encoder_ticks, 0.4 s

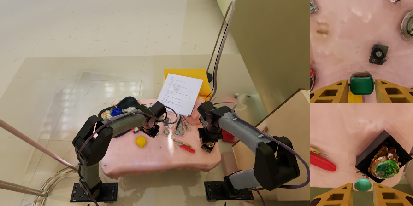R joints 21 84 55 -63 0 16, 212 -228 77, -4 -1 -100, 9 -100 1, 17. L joints -45 110 77 -48 -4 -12, 281 50 45, 15 -6 -99, -53 -85 -3, 24. Camera -114 20 894, 57 1 -82, -1 -100 -1
2282,3006,2678,1327,2048,2227,17,1541,3300,2921,1499,2007,1911,24

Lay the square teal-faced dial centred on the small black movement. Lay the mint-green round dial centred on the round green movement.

2220,2973,2667,1322,2049,2110,11,1540,3327,2977,1484,2029,1975,19
